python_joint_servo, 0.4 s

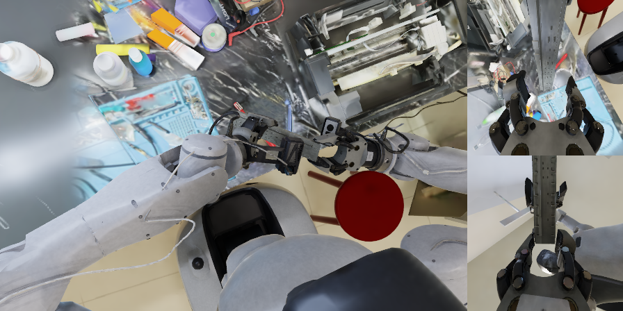R joints -58 6 12 -127 118 -6 59, 250 -161 271, 40 89 21, -80 45 -39, 43. L joints -28 -61 23 -116 29 -22 -22, 317 -72 231, 4 -62 -79, -81 44 -39, 73. Camera 332 79 1039, -4 -10 -99, -35 -93 10
right.servo_j([-1.008, 0.110, 0.211, -2.211, 2.067, -0.103, 1.034])
right.gripper.move(0.043)
left.servo_j([-0.487, -1.065, 0.404, -2.020, 0.498, -0.392, -0.384])
left.gripper.move(0.073)

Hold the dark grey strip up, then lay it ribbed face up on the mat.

right.servo_j([-0.943, 0.013, 0.293, -2.085, 2.069, 0.037, 1.009])
right.gripper.move(0.000)
left.servo_j([-0.526, -1.058, 0.399, -2.037, 0.502, -0.483, -0.453])
left.gripper.move(0.040)
